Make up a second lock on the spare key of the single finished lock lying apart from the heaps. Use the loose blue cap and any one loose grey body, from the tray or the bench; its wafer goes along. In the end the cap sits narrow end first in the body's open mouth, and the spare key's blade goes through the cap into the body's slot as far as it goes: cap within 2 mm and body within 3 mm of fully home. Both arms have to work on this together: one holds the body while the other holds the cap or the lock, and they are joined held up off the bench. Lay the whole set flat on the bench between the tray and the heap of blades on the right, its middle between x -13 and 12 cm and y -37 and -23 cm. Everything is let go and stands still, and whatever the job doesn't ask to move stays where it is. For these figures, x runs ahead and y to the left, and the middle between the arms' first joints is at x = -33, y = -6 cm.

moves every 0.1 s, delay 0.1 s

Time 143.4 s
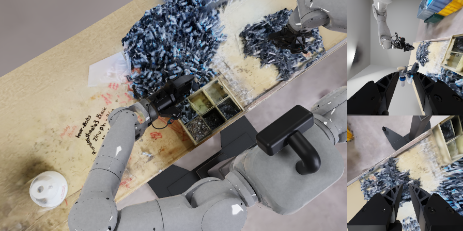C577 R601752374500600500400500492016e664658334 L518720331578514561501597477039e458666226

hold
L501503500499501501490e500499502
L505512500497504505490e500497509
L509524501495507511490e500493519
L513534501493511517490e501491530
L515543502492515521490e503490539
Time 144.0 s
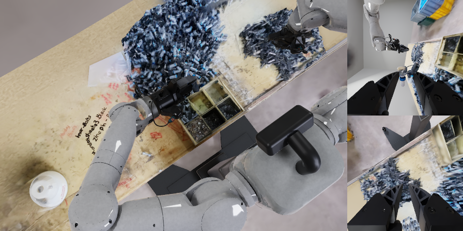C577 R601752374500600500400500492016e664658334 L520727331580526554488595472039e458664231

L516549502492518525490e506491548
L517553502492520528490e510492555
L517553504493522529490e515495560
L518551508495524530490e521499564
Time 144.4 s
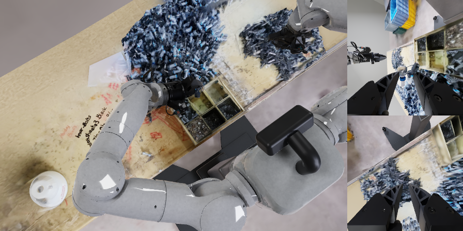C577 R601752374500600500400500492016e664658334 L525747332574560529447579470039e461661250

L521548512497525530490e527504565
L526542515499525529490e533508564
L531536519502524527490e539512560
L538530522504524524490e543515555
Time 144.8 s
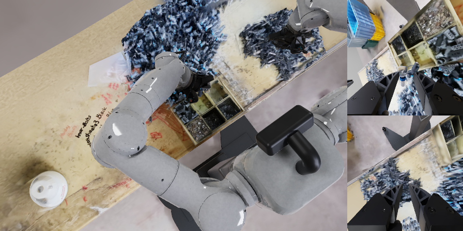C577 R601752374500600500400500492016e664658334 L532766337547588505412547493039e472663275

L545523523505523521490e547517550
L551517522507521518490e548518543
L554511519508518515490e547518535
L554506515508516512490e544517527
